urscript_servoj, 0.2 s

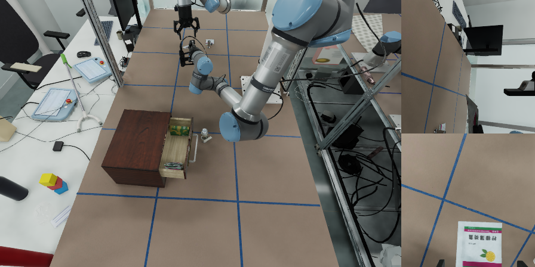R joints 49 -38 102 -110 134 127, 499 -56 335, -9 25 -97, -94 -33 0, 88. L joints -34 -124 -86 -179 -100 -111, 484 -10 304, 32 -91 -26, 8 -24 97, 1. Camera 383 1111 1008, 2 -58 -82, -100 -4 0
servoj([0.8486, -0.6618, 1.7778, -1.9256, 2.3356, 2.2146]) # right
rq_move(0) # right
servoj([-0.5976, -2.1705, -1.5062, -3.1265, -1.7489, -1.9446]) # left
rq_move(251) # left

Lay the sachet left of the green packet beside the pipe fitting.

servoj([0.7974, -0.7024, 1.7409, -1.8157, 2.2983, 2.2662]) # right
rq_move(255) # left
